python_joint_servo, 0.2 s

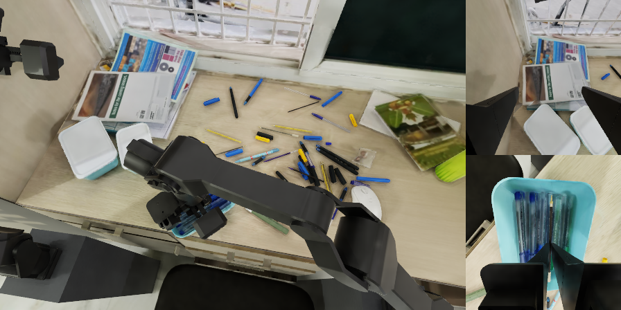R joints 71 139 126 -71 5 -62, 177 70 60, 11 8 -99, 72 67 14, 1. L joints 0 71 73 -44 -1 1, 355 399 276, 74 2 -67, 0 -100 -2, 86. Camera 15 -43 600, 48 6 -88, 13 -99 0
right.servo_j([1.238, 2.424, 2.200, -1.232, 0.083, -1.087])
right.gripper.move(0.001)
left.servo_j([0.003, 1.239, 1.270, -0.766, -0.014, 0.017])
left.gripper.move(0.086)

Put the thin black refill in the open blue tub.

right.servo_j([1.237, 2.421, 2.118, -1.149, 0.082, -1.090])
right.gripper.move(0.000)
